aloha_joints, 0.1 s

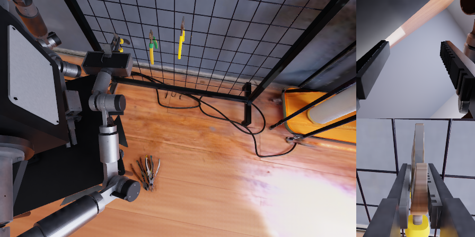R joints 130 -104 -146 -90 25 37 5, 296 243 479, 40 91 -12, 92 -40 0, 11. L joints -72 -71 -31 128 -47 -42 92, 18 -80 384, -7 -97 -23, 77 -20 61, 42. Camera 317 -353 991, 16 34 -93, 93 -36 3
[-1.261, -1.232, -0.533, 2.237, -0.822, -0.741, 1.608, 0.46, 2.271, -1.820, -2.554, -1.569, 0.433, 0.653, 0.081, 0.12]

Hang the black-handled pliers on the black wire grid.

[-1.263, -1.233, -0.538, 2.241, -0.818, -0.743, 1.605, 0.46, 2.285, -1.857, -2.586, -1.444, 0.433, 0.570, 0.078, 0.00]
